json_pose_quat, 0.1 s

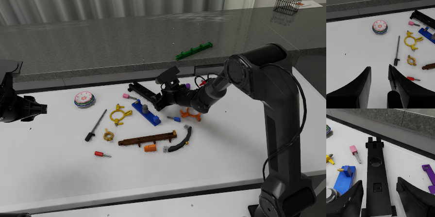R 452 -53 47, 67 55 -50, 63 -77 1, 47. L 238 264 225, 69 -4 -72, -12 -99 -6, 27. Camera -172 -31 582, 72 -4 -70, -9 -99 -4
{"right": {"position": [0.452, -0.053, 0.047], "rotation": [0.165, -0.815, -0.293, -0.472], "gripper": 0.047}, "left": {"position": [0.238, 0.264, 0.225], "rotation": [0.003, -0.924, 0.068, -0.375], "gripper": 0.027}}

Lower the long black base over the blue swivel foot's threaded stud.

{"right": {"position": [0.459, -0.042, 0.029], "rotation": [0.166, -0.818, -0.295, -0.464], "gripper": 0.046}, "left": {"rotation": [0.003, -0.924, 0.067, -0.375], "gripper": 0.028}}
